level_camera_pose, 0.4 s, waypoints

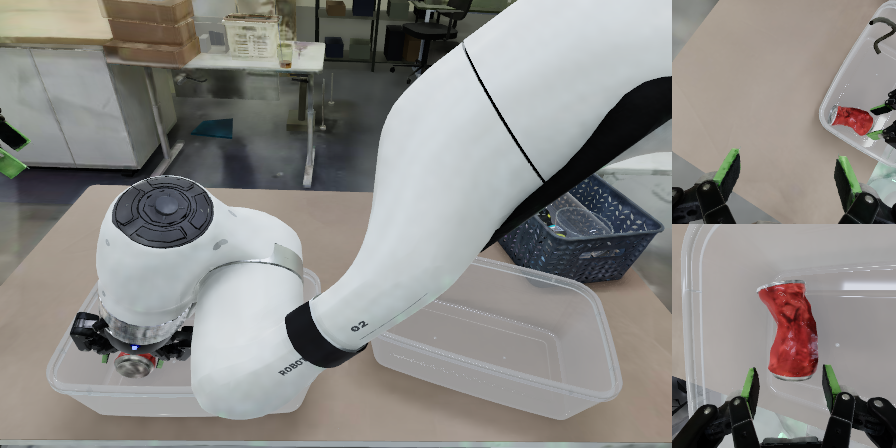R -255 487 323, -39 89 23, 92 36 15, 62. L -407 275 476, 47 87 18, 49 -8 -87, 83. Camera 545, 3 61 79, 100 -4 0
R436622331461589523592536515062 L398569369547587518549492413083

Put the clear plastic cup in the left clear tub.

R443597330462590522592536515061 L398569369547587518548492413083
